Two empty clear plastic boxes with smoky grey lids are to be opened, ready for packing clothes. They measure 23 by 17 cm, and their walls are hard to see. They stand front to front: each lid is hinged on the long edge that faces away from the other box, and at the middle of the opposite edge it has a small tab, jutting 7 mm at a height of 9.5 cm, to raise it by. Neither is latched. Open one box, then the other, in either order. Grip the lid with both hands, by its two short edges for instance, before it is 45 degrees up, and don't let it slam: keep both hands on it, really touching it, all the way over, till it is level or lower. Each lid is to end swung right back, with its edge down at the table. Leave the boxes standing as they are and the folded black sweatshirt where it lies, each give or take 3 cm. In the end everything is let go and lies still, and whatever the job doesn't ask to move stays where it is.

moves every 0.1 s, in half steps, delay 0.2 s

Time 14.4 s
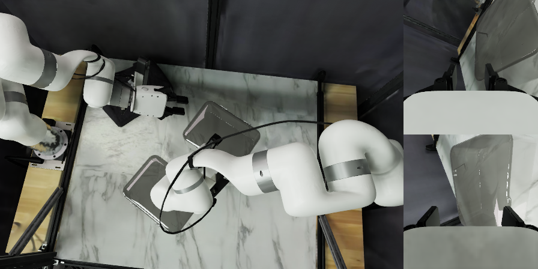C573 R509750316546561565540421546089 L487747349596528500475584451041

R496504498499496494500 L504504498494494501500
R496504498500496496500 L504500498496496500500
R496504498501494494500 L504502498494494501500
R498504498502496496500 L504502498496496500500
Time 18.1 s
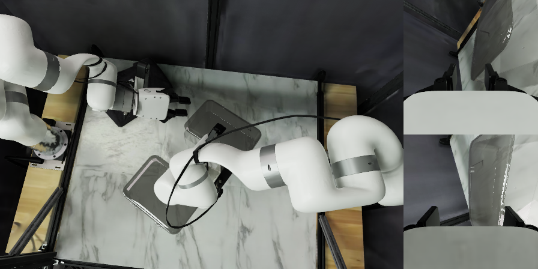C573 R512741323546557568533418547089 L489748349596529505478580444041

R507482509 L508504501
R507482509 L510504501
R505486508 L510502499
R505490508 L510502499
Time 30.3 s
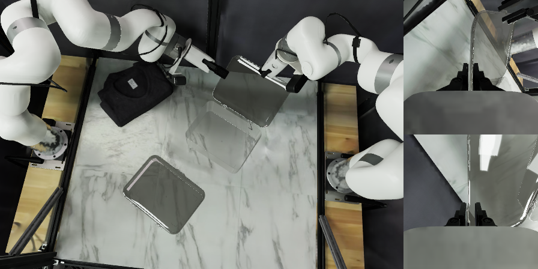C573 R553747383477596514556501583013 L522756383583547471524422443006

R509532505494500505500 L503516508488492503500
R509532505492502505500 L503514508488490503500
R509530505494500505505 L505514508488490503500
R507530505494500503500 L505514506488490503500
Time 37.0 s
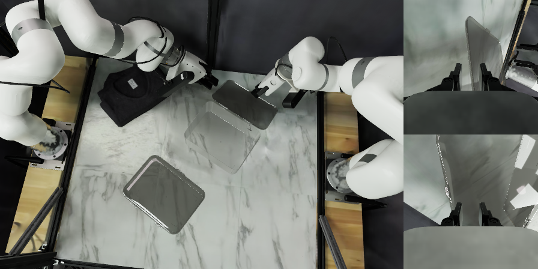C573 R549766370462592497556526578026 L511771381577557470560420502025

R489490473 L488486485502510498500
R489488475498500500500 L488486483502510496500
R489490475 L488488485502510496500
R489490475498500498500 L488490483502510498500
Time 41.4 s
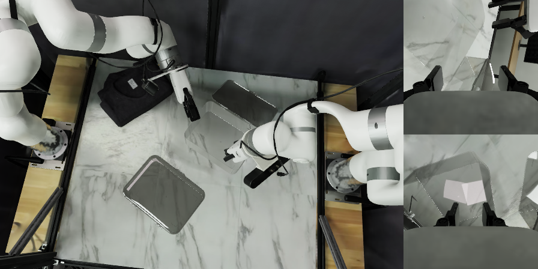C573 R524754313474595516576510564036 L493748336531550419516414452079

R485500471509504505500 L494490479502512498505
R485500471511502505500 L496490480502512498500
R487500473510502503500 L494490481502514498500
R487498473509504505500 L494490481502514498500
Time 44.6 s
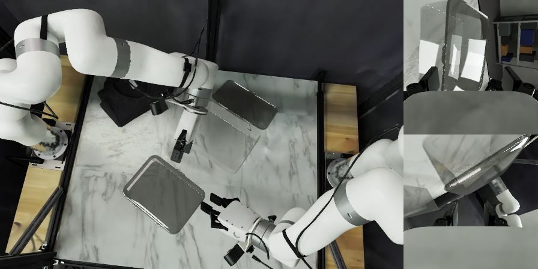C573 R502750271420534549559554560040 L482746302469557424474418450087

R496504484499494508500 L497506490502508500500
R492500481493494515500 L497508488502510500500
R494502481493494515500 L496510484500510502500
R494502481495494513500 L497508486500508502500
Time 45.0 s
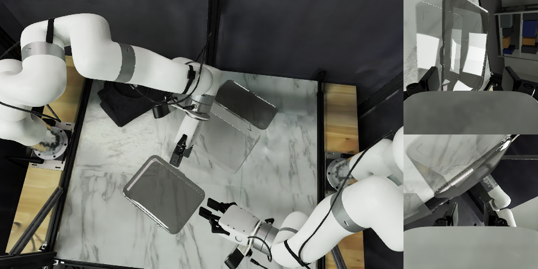C573 R501750267415527545551562560040 L481747299464557426471418451087

R497502488499496506500 L499506490
R497502488497496506500 L499504492500506500500
R495500486495494509500 L497506492500506502500
R495502486497494508500 L499508490502506502500
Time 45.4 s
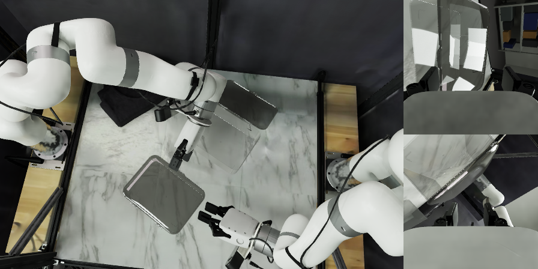C573 R499750264411521541544568559040 L480748298460557428470418452087

R497502488495494509500 L497506490502506500500
R497502488495494507500 L497504490500506500500
R497502490497496506500 L497504494
R497502490499498506500 L499506494500504500500
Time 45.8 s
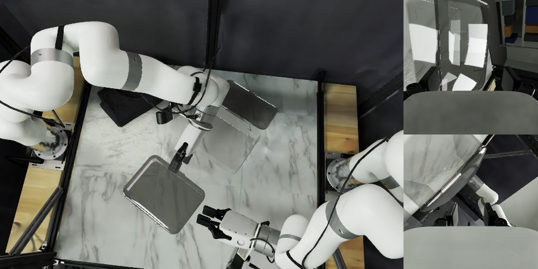C573 R498750262408517537537572558040 L480749296457557430468418452087

R499502490498498504500 L499504494
R497500490496496502500 L499504494500504502500
R497500492496496504500 L497504494
R497500494496496504500 L499506494500504500500
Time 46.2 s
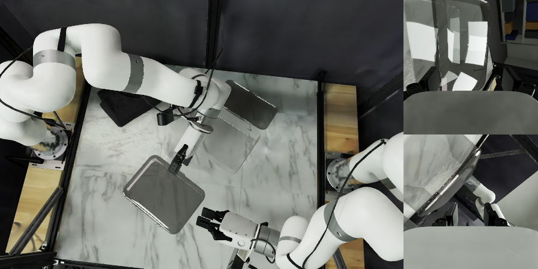C573 R498750260407514534533575558040 L480750295455557432467418453087

R499504492498496502500 L497504494
R499502492496496504500 L499504494502504500500
R497502492496496504500 L497504494502504502500
R497502492498496502500 L499504492500504502500
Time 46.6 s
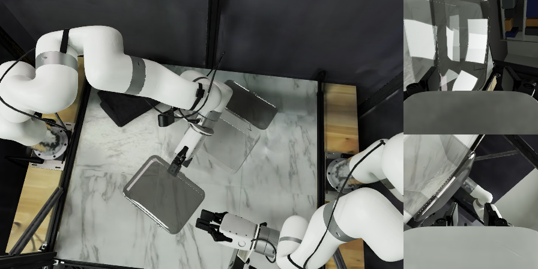C573 R497749259406512531528578556040 L479751294453558433466418453087

R497500492496496504500 L499504494
R497500494496498504500 L499504494500504500500
R500502496 L498502496
R500502496
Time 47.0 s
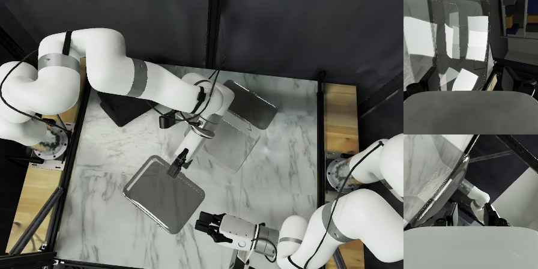C573 R496749258405510529525580555040 L479751293451558434466418454087

hold
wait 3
L500512498
L500524496
L498532496
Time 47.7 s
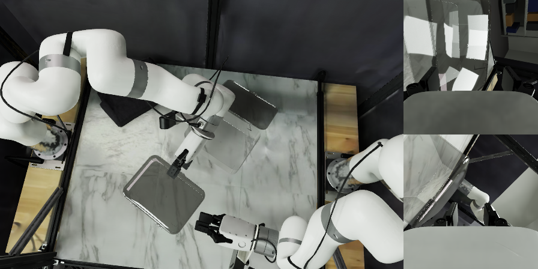C573 R496750257405510529525580555040 L479752293451558435465418454087

L498522496
R502500500 L498520496
L498524496
L493522495
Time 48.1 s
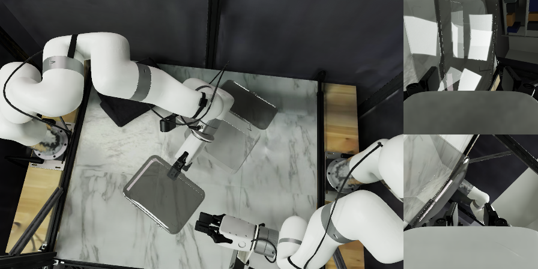C573 R496750257405510529525580555040 L479757292451558435465418454087

R500500500 L493516493
L493510491
L493504491
L493500491
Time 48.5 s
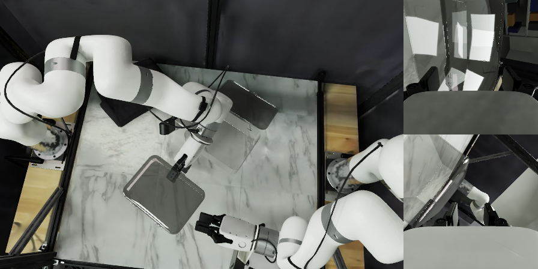C573 R496750257405510529525580555040 L477761291450558435466418454087

L495500492
L497490494
R500500498 L500478498
L502470500
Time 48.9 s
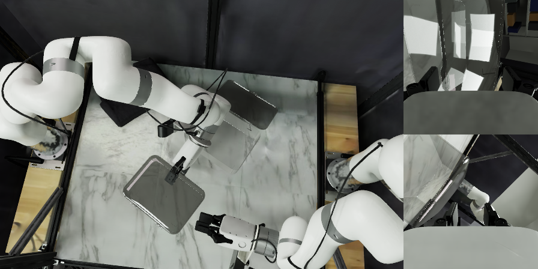C573 R496750257405510529525580555040 L476761289450557435466418454087

L502470500
L502482500
L500482498
L498476496
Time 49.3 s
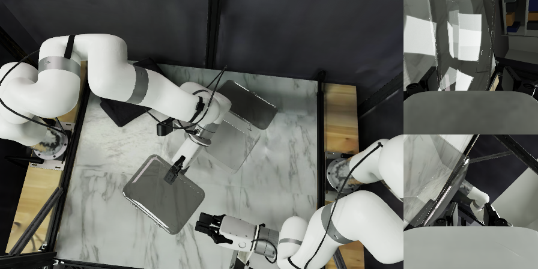C573 R496750257405510529525580555040 L476756289450558435465418454087

L498470496
L498472496
L497472494
L497472494
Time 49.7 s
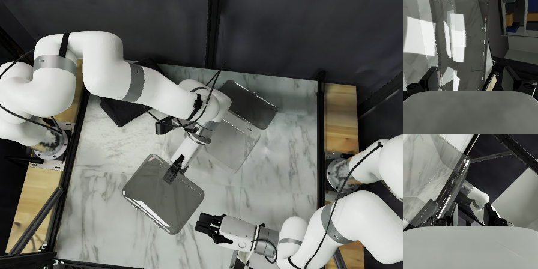C573 R496750257405510529525580555040 L476751288450557435466418454087

L495472492
L495472492
L495474492
L493476491
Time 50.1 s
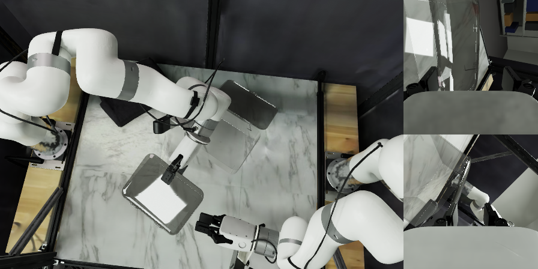C573 R496750257405510529525580555040 L475745287450557435466418454087

L493476491
L493476491
R496500502 L493478491
R492500503 L493480491
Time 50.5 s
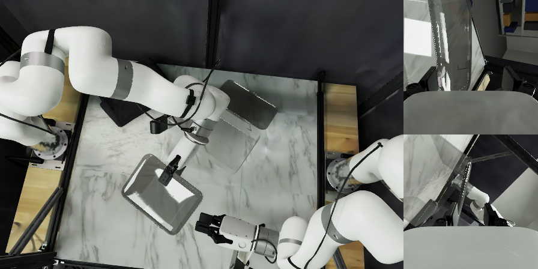C573 R496750257405510529525580555040 L474740285450557435466418454087

R490500503 L495484492
R490500503 L495486492
R488502505 L495488494
R486502505 L495490494
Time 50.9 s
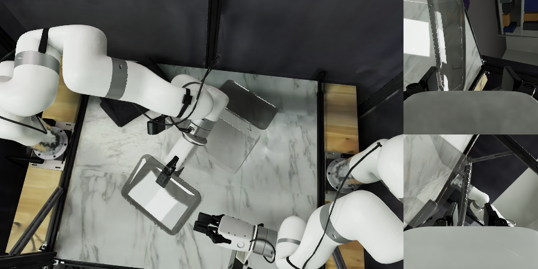C573 R495750257405510529525580555040 L472737284451558435466418454087

R486502505 L498492496
R488500505 L498492496
R490500505 L498494496
R490502503 L498494496
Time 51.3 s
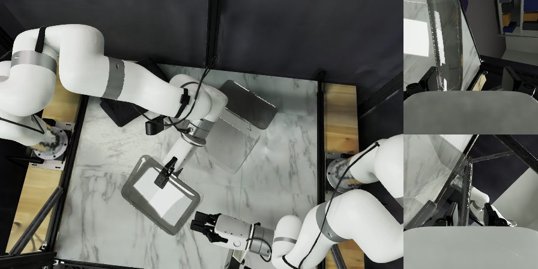C573 R492750258405510529525580555040 L472735283450557435466418454087

R490502503500500500490 L500496498
R492502505500500500490
R492500505498500500493
R492500503
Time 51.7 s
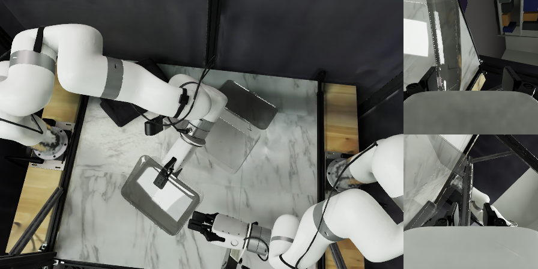C573 R491750258405509529524580555032 L471735283450558435465418454087

R492500503
R492502503
R492502503
R492500503
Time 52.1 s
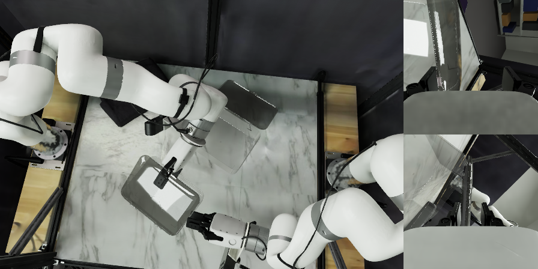C573 R489750259405510528524580555031 L472734283451557435465418454087

R492500505
R492500505
R494502503
hold
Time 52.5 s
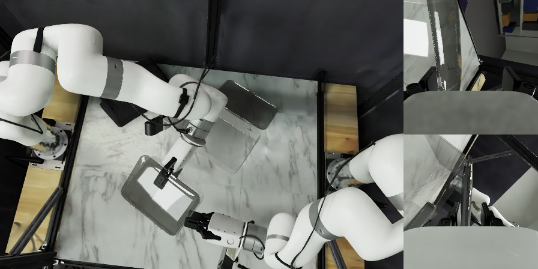C573 R488750259405510528524580555031 L472734283451557435465418454087

hold
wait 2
R500500502500500500495
R502500504500500500495
R502500504500500500490 L502504504498500502500
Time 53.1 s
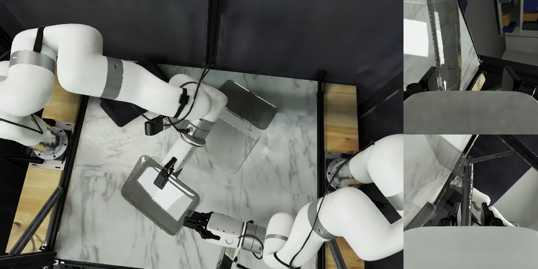C573 R487750259405510528524580555030 L472734283451557435465418454087

R500500502500500500490 L505510508
R500500500500500500490 L507512509496500502500
R500500500500500500490 L507508507496500502495
R500500500500500500491 L507510507496500502495
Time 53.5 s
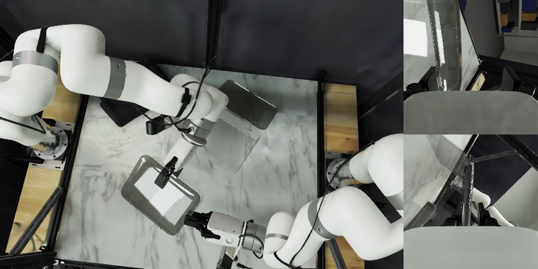C573 R488751260405510528525580555018 L472735283450556434466417456087

R500500500500500500493 L505508508496500502490
R500500500500500500495 L505508508498498502490
R500500500500500500495 L505508508498498502490
R500500500500500500495 L505506506498500502490
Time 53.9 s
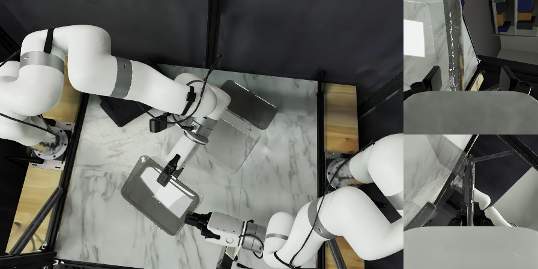C573 R488751260405510528525580555009 L473737285449553433468415457078

R500500500500500500495 L505506506498500502490
R500500500500500500505 L505506506498500500490
L505506506498500500490
L503506506498500502490
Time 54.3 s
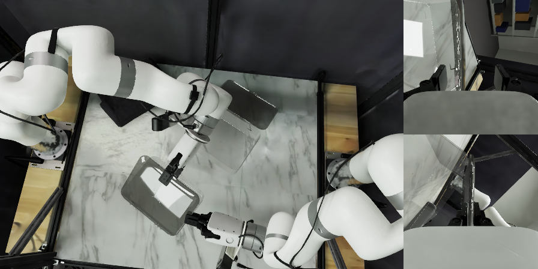C573 R488751260405510528525580555009 L474738286448552432469414459065

L503506506498500502490
L505506506498500502490
L505506506498500500490
L505506506498500500490
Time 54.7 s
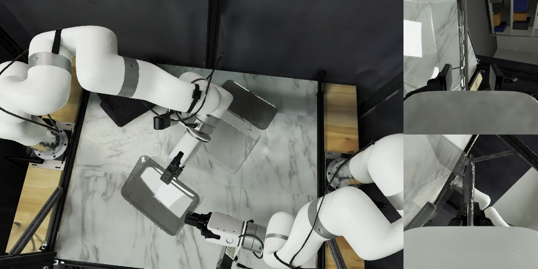C573 R488751260405510528525580555009 L474739286447550431470413460052

L502504504498500502490
L502504504498500502490
L502504504500498500490
L502504504500498500490
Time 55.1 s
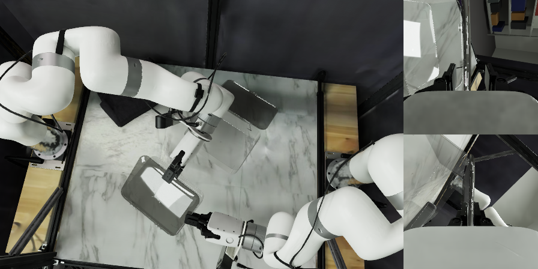C573 R488751260405510528525580555009 L475740287447549431471413461038

L500500502500500500490
L500500502500500500490
L500500502500500500490
L500502500500500500490
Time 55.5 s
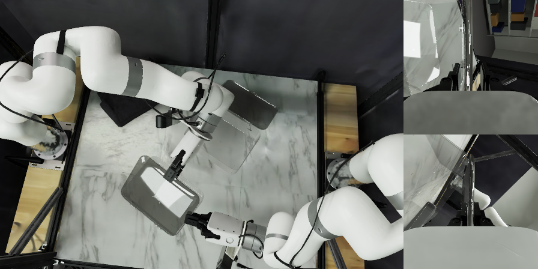C573 R488751260405510528525580555009 L475740287447549430471413461025

L500502500500500500490
L500500500500500500491
L500500500500500500492
L500500500500500500494
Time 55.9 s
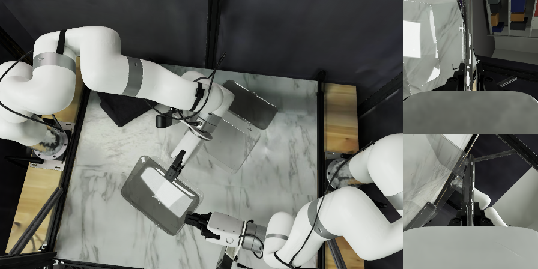C573 R488751260405510528525580555009 L475740287447549430471413461012

L500500500500500500495
L500500500500500500495
R498496496508500497500 L495492494504500498495
R495490492516500494500 L491482489508502495505
